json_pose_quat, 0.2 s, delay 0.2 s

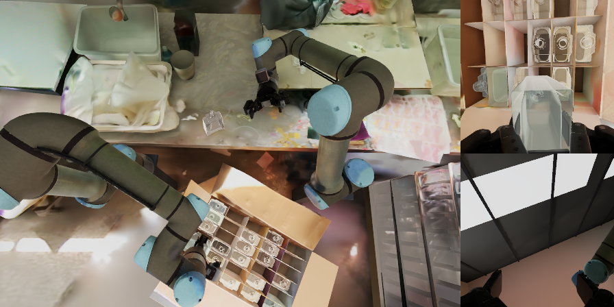R 114 -75 439, -83 13 54, -12 91 -41, 88. L -310 134 155, 22 10 -97, -89 42 -15, 50. Camera -218 11 1063, 30 2 -96, 6 -100 0
{"right": {"position": [0.114, -0.075, 0.439], "rotation": [0.865, -0.157, -0.453, 0.150], "gripper": 0.088}, "left": {"position": [-0.310, 0.134, 0.155], "rotation": [0.120, -0.539, 0.834, -0.015], "gripper": 0.050}}

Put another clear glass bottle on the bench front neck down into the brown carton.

{"right": {"position": [0.140, -0.039, 0.321], "rotation": [0.697, 0.028, -0.694, 0.180], "gripper": 0.087}, "left": {"gripper": 0.009}}
